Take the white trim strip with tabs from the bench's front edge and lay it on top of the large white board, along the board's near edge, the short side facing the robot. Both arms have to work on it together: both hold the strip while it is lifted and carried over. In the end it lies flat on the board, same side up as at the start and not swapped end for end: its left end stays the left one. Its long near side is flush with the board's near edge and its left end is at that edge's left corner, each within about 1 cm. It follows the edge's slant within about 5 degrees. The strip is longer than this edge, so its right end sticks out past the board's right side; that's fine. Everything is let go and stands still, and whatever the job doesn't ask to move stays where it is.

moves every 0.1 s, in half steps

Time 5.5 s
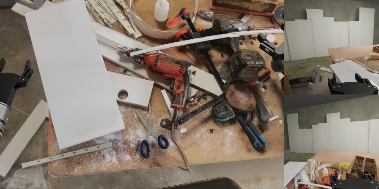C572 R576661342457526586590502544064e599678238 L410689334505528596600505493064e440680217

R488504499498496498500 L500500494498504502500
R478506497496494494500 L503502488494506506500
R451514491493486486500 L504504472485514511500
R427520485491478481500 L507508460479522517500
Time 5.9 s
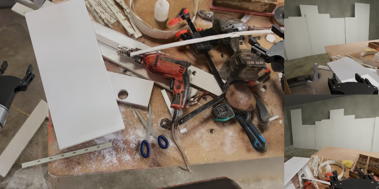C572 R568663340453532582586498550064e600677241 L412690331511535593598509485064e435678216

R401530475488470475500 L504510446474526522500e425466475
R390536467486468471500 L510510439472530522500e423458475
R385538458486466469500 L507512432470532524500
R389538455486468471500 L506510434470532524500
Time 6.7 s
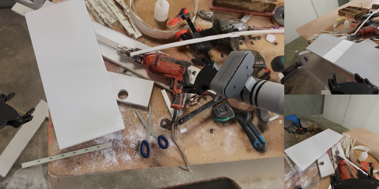C572 R524681321443568547552486584062e593669266 L416696305528573562576522439062e412661212

R398544435487470477490 L512516441475530520490
R398546433487472477493 L510516443475528520493
R398548429488472475489 L510518443475528520488
R399548425489470477492 L510518445475528520492
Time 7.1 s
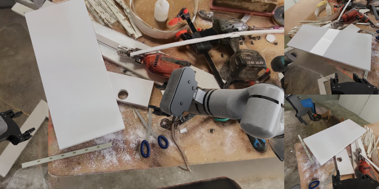C572 R504692307449581529532487594050e578665276 L418700293527587541559519422049e407655214

R403550423487470477488e426468533 L510522447475528520488
R405552422487472477492e424460531 L508526446477528520492
R409552422489472477489 L505532448477528520489
R411556416487470477493 L505534448475528520493
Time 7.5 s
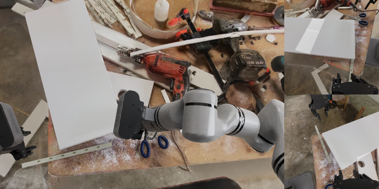C572 R486703292460591512511492599037e562659280 L421707281521596520540510409036e406651218

R421554417487472477494e414458504 L505536456477526520493
R429552419487474479500e420454501 L505536460481524519500
R444542438493480486500 L504534470485518513500
R457536449495486490500 L504532476489512509500
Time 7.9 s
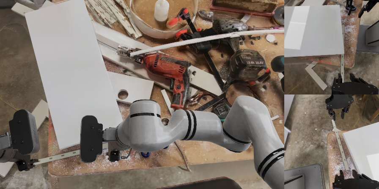C572 R474712279470595500496498600033e547652280 L421713274512599505526502403032e406651221

R474526464496492494500 L503524486494506506500
R484518475e489478507 L503516492e496496494
R493508487e501480514 L500508498e494492494
R498498504
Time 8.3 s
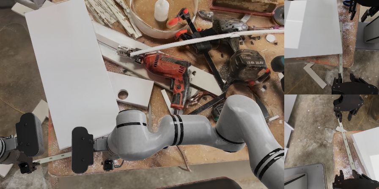C572 R470716273473596498492500600033e543649279 L422717272510600502523500403032e406651221

R500500506
hold
hold
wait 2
R500508500 L498514500
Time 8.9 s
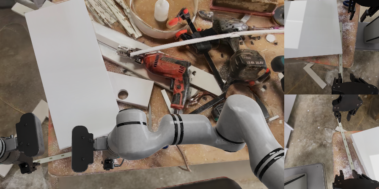C572 R470716273473596498492500600033e543649279 L422717272510600502524500403032e406650221

R500518500 L496526500
R502536498 L494548500500500500494
R502546496e512498507 L494560502500500500494
R502544496e509492511 L496560500500498500493
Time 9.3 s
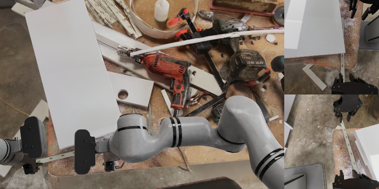C572 R470723273473596498492500600033e544650279 L421725272510599502523500403027e407654219

R500532504 L498552500
R500526502 L498542500
R502524496 L498532500
R500518496e501484510 L498522500
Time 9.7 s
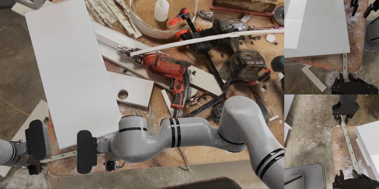C572 R470729273473596498492500600033e545651279 L421734272511599503524500403023e410657218

R500512498e501476514 L498514498
R498500504 L496508500500500502476
L496504500500500502476
L498502500500500502486
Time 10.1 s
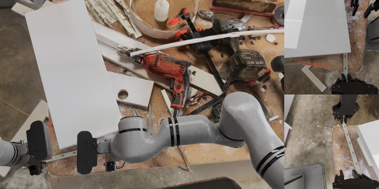C572 R470730273473596498492500600033e545648281 L421735272510599503524500403012e410658218

L498502500500500502488
L498502500500500500488
L496502500500500500488
hold
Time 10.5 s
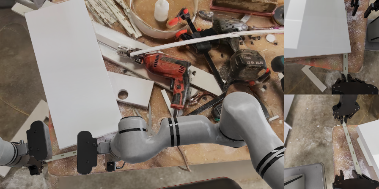C572 R470730273473596498492500600033e545648281 L421735272510599503524500403012e410658218

hold
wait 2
L498500498500504502490
L498500496500510502490
L501500490498518502490
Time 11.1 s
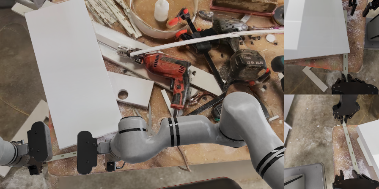C572 R470730273473596498492500600033e545648281 L421735272510599503521501402012e410658218

L503500486498522500490
L503500486498518500490
L505500488498512500490
L505500492500506500490
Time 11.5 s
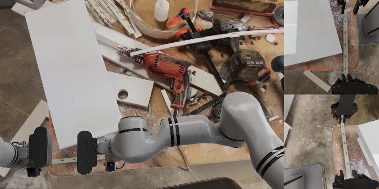C572 R470730273473596498492500600033e545648281 L421735271509600501509501400012e409657217

L504500494
L504500496
L502500498
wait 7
R500508502500500500494
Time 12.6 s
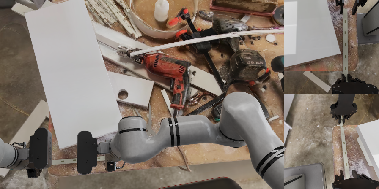C572 R470730273473596498492500600033e545648281 L421735270509600501508501400012e409657217

R498516504500500500494
R500524502500500500492
R500526500500500500495e498494502
R500520498e498486506
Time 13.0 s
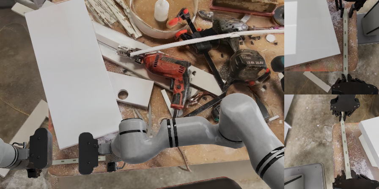C572 R470734273473596498492500600024e544648280 L421735270509600501508501400012e409657217

R498508504
R500504504500500500476
R502502502500500500476
R500502500500500500487
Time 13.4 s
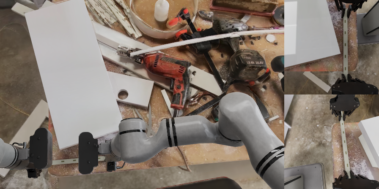C572 R470735274473596498492500600012e544647281 L421735270509600501508500400012e409657217

R500502500500500500488
R500500500500500500488
R500500500500500500488
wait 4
R500492500 L500490500
R500484500500500502490 L500480500
R500462502500498504490 L500454500500500504490
R502444504500498506490 L502434500500498506490
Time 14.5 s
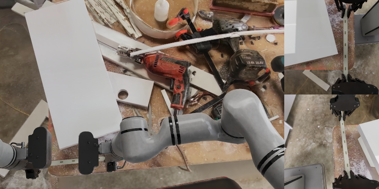C572 R470730273471596497491500600012e546645283 L421729269508600500509499400012e408655218

R513432517499494508490e532454536 L516420505502494506490
R526426528499490508490e545450541 L529414510502490506490
R545438549500488506490 L548428529502490506490
R558452560500488504490 L561446540502490504490
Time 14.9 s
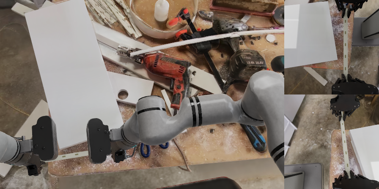C572 R476717280467594494482500598012e556638290 L428715271503600500518499402012e407651226

R568470567500490502490 L573464547502490502490
R570480567500488502490 L575474545502490502490e521478576
R570492567498488502490 L577486547502490502490e523476572
R568496567498490500490 L575492547502490500490
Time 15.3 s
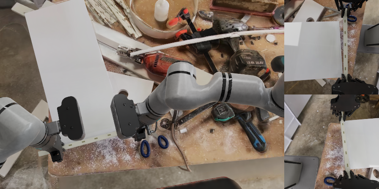C572 R490714293466594491471499596012e569636293 L443711279502600499527499404012e412648240

R559506554498492500490 L565502540502490500490
R549512545498494500490e530512498 L554508534504492500490
R532512528 L537510522e513490523
R519510515500500498490 L521508515e501486514
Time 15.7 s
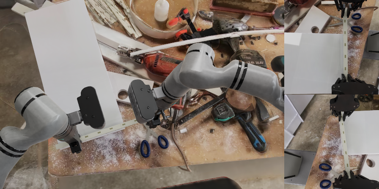C572 R498716300467594488467500594012e575638293 L452713285501600500532500405012e418648248

R507504509 L507502509
R504502504 L506498504
L504498502
L504498502
L504498502
L504498502
L504498502
hold
R502504502 L502504502
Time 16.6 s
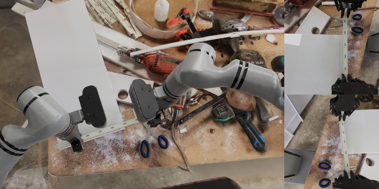C572 R499716301467594489467500594012e575638293 L453713285501600501532500405012e418647248

R502508502 L502508502
R502512502 L502512502
R500512500 L498514500
R498510500 L498510500
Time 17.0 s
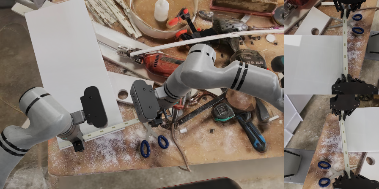C572 R499718301468594489467500594012e575639292 L453715286502600501532501405012e418648248

R496506500498500502490 L496508500
R498504500 L498504500
L498504500e496492502
R496500498 L496502500e496490502
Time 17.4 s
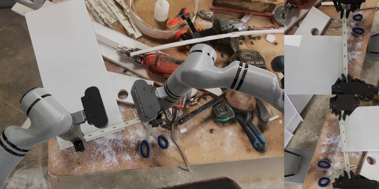C572 R500719302467594488467500594012e575639292 L454715286502600501532501405012e418648248

R494498498 L494500498
R496498498 L496502498
R498498498
hold
hold
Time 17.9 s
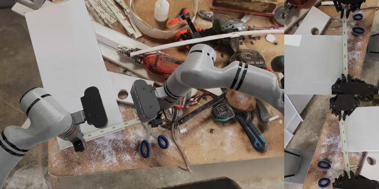C572 R499719302467594488467500594012e575639292 L453715286502600501532501405012e417647248

hold
hold
R498498500500500500514 L498500500498498500514
R498498500500500500510 L498500500498498500511
R500500500500500500508 L500498500500500500508
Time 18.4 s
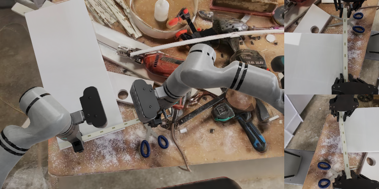C572 R499719302467594488467500594021e575639292 L453716285501600500532500405021e417647248

L504498502
L502498502
hold
R502492500 L502490502
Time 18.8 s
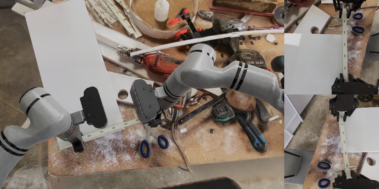C572 R499719301467594488467500594022e575639292 L453715285502600500532500405022e417647248

R502480500 L500480502
R504454502502500500520 L494454500500500500520
R508434505502500500520 L490436497500500500520
R521428511502500500535 L478428495502500502536
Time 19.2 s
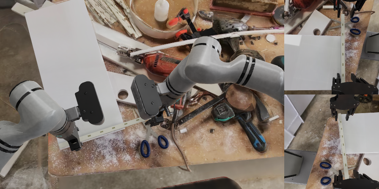C572 R500711301467594488467500594039e577635293 L452707285502600500533500405039e416643250

R535430516500500500525 L467430490500500502525e468436494
R533450514500500500515 L467450490500500502515e467442488
R525470512 L470470496
R514488505 L484488495
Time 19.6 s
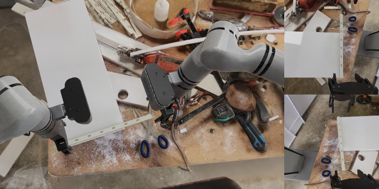C572 R506701304466593488467500594063e581629294 L447697283501600501533500406063e411633248

R506496504 L494498498
hold
hold
hold
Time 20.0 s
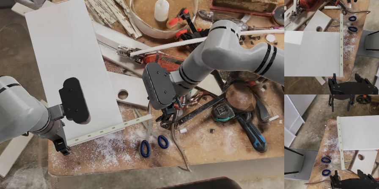C572 R506700304466593488467500594063e582629294 L446697283501600501533500406063e411633248

hold
hold
hold
hold
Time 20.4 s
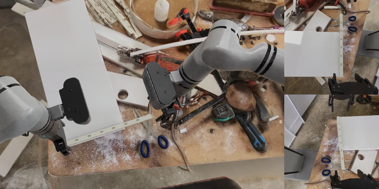C572 R506700304466593488467500594063e582629294 L446697283501600501533500405063e411633248

hold
hold
hold
hold
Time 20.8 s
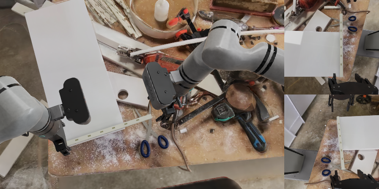C572 R506700304466593488467500594063e582629294 L446697283501600501533500405063e411633248

done
